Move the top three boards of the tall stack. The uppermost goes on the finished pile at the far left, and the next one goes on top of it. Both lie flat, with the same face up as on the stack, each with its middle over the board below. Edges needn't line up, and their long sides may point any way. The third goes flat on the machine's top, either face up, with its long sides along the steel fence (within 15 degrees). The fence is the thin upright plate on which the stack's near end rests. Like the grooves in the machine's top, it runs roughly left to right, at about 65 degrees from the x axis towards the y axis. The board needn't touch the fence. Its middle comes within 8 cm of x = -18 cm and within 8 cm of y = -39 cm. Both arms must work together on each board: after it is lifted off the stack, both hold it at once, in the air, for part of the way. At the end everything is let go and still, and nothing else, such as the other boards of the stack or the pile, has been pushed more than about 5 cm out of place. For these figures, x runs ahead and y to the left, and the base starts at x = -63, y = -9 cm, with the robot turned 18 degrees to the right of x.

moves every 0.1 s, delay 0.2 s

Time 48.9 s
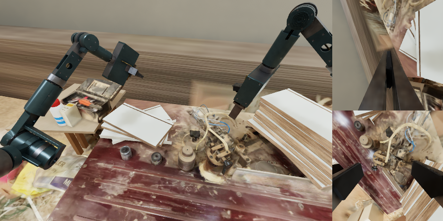C540 R564588357487598513568499574080e636562314 L473587418554569548453572450000e401586321 E500539

B501481481
B501481481
B501481481
B501481481
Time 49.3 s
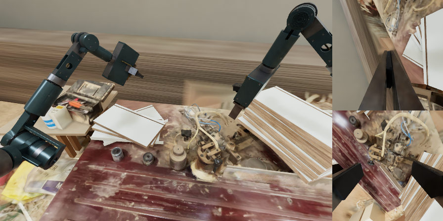C540 R564588357487598513568499574080e636562314 L473587418554569548453572450000e401586321 E500539

B501481481
B501481481
B501481481
B501481481
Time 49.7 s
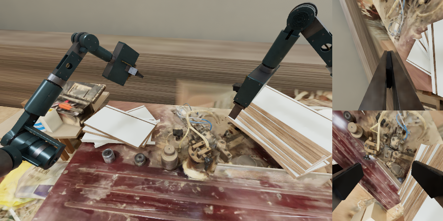C540 R564588357487598513568499574080e636562314 L473587418554569548453572450000e401586321 E500539

B501481481
B501481481
B501481481
B500481481
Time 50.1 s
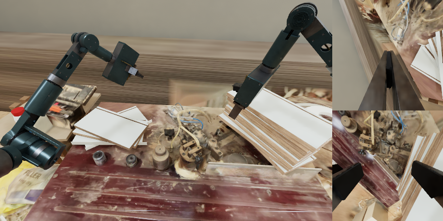C540 R564588357487598513568499574080e636562314 L473587418554569548453572450000e401586321 E500539

B500481481
B500481481
B500481481
B499481481
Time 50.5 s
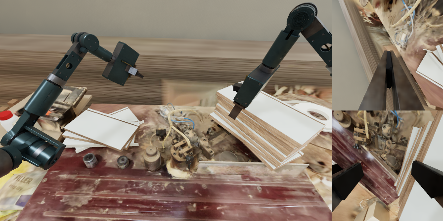C540 R564588357487598513568499574080e636562314 L473587418554569548453572450000e401586321 E500539

B499481481
B499481481
B499481481
B499481481
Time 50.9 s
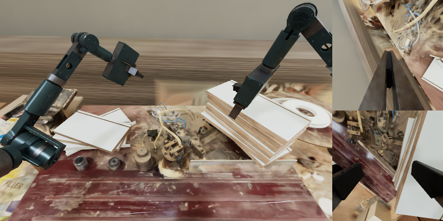C540 R564588357487598513568499574080e636562314 L473587418554569548453572450000e401586321 E500539

B499481481
B499481481
B499481481
B499481481
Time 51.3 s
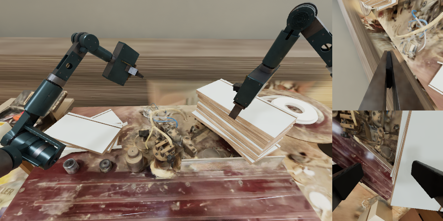C540 R564588357487598513568499574080e636562314 L473587418554569548453572450000e401586321 E500539

B499481481
B499481481
B500481481
B500481481
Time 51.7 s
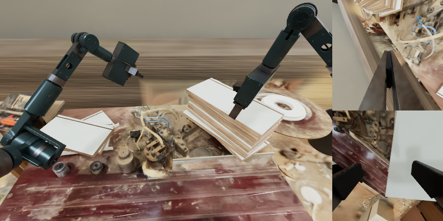C540 R564588357487598513568499574080e636562314 L473587418554569548453572450000e401586321 E500539

B500481480
B499481481
B499481481
B499481481
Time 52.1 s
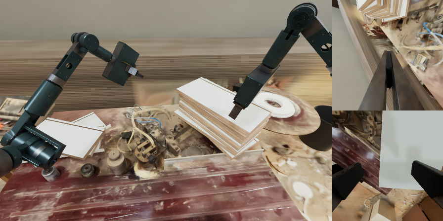C539 R564588357487598513568499574080e636562314 L473587418554569548453572450000e401586321 E500539

B499481481
B499481481
B499481481
B499481481
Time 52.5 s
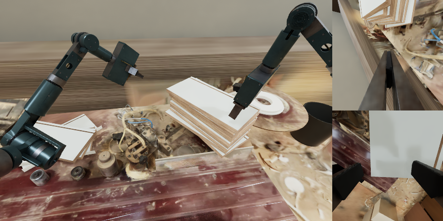C539 R564588357487598513568499574080e636562314 L473587418554569548453572450000e401586321 E500539

B500480481
B500480481
B500480481
B499481481
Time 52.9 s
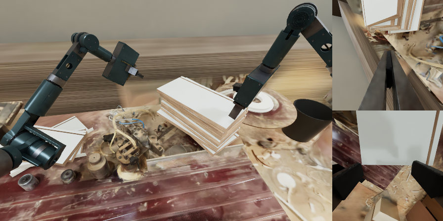C539 R564588357487598513568499574080e636562314 L473587418554569548453572450000e401586321 E500539

B499486486
B499491491
hold
hold
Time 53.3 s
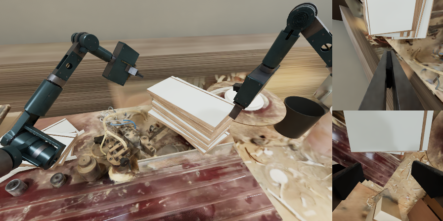C539 R564588357487598513568499574080e636562314 L473587418554569548453572450000e400586320 E500539

hold
hold
hold
R500502500 L502502502
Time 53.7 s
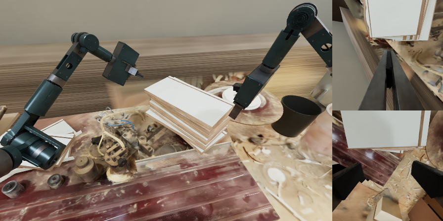C539 R564588357487598513568499574080e636562314 L473587418554569548453572450000e401586321 E500539

R499504501 L504504504
R499509502 L510509508
R498513502 L515513512
R498517502 L519516514
R498519503 L521518516
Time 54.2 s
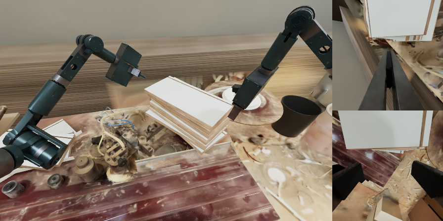C539 R564590357487598513568499573080e636564314 L476590421554569548453572449000e403585321 E500539

R497519504 L520517513
R497518504 L518517511
R495513504 L516513505
R494510504 L512510499e500499501
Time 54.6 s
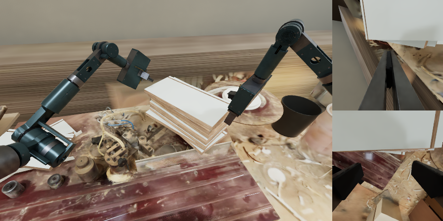C539 R563598359487598513568499573080e637567313 L485597427554569548453572449000e409582322 E500539

R492505506 L510506496e496501500
R491501508 L510502493
R492499507 L508500493
R494499504 L506501494
